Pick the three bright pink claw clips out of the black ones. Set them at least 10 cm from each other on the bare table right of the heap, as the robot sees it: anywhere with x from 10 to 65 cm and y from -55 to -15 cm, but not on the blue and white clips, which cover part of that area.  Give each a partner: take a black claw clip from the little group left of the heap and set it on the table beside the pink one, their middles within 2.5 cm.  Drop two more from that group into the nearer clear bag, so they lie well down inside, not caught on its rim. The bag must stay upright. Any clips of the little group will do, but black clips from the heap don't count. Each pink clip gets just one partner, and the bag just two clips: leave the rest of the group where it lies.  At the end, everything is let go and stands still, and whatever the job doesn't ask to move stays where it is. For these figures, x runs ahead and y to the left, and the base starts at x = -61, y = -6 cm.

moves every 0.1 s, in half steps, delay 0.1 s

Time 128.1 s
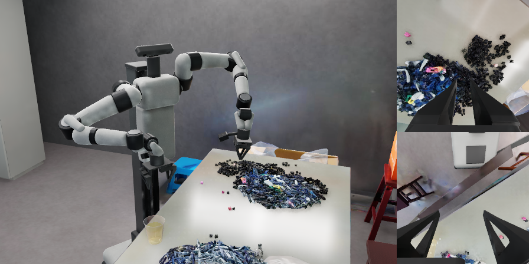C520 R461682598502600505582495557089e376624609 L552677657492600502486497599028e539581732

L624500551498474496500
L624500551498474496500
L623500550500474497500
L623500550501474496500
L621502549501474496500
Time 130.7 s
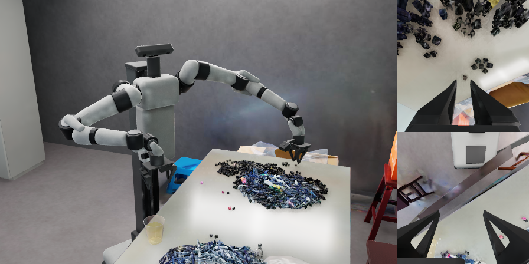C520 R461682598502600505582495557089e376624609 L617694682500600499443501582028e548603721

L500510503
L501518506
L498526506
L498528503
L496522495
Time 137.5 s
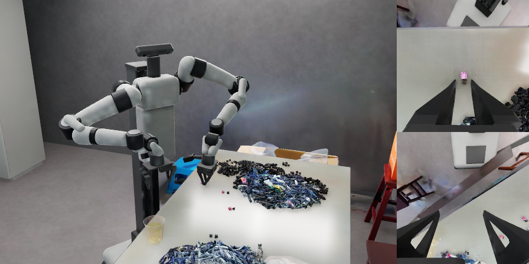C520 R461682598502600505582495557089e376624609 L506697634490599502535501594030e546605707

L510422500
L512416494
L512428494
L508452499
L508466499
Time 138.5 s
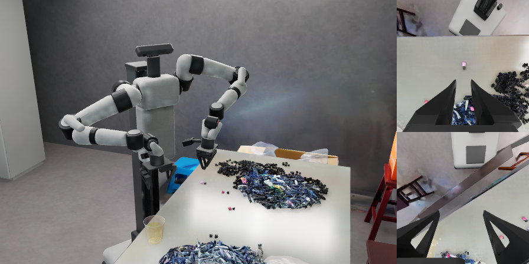C520 R461682598502600505582495557089e376624609 L506679634490599503534501594030e546596711

L504496498
hold
hold
hold
hold
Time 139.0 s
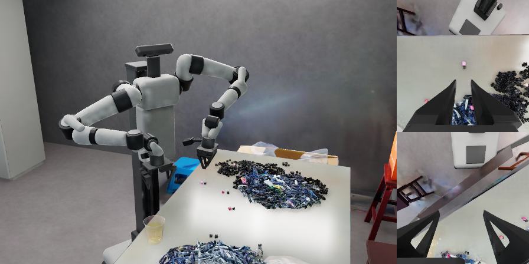C520 R461682598502600505582495557089e376624609 L507679634490599503534501594030e546595711

hold
hold
hold
hold
hold
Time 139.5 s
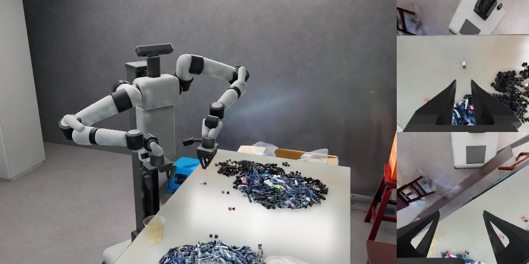C520 R461682598502600505582495557089e376624609 L507679634490599503534501594030e546595711

hold
hold
hold
hold
hold
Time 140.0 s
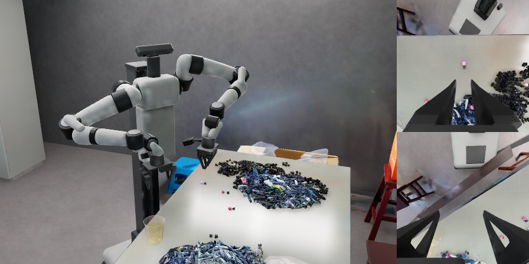C520 R461682598502600505582495557089e376624609 L507679634490599503534501594030e546595711

done
